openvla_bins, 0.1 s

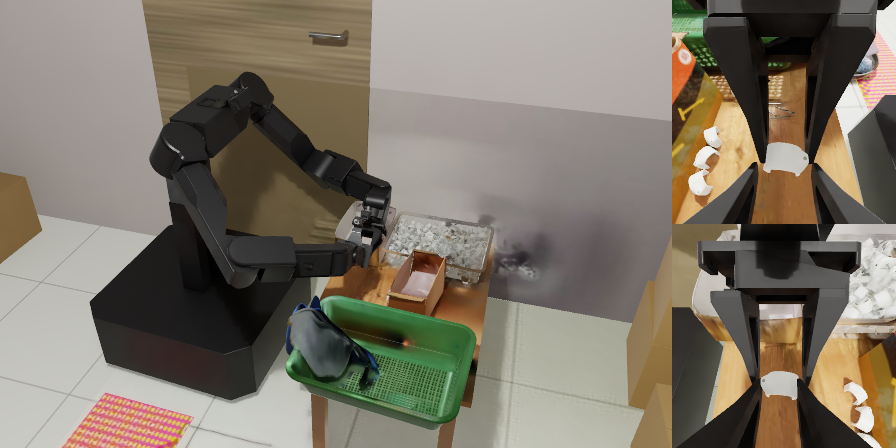R 71 88 1870, 28 4 96, 94 20 -28, 27. L 80 88 1896, -28 91 -31, -94 -19 28, 40. Camera 1249, 0 -83 -56

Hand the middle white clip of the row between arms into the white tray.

128 128 128 128 128 128 56 128 128 127 128 129 129 103
